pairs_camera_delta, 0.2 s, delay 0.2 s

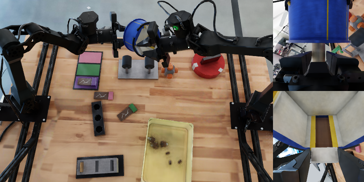R 19 -158 760, -88 5 48, 41 59 69, 37. L -20 -239 843, 97 -13 21, -1 85 53, 30. Camera 863, -1 -37 -93

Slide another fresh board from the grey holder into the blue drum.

R: position x=+0 y=+0 z=+0 rotation rx=+0.0 ry=+0.0 rz=-0.1 grip=+15 | L: position x=+1 y=+0 z=-1 rotation rx=+0.0 ry=+0.1 rz=+0.1 grip=-30
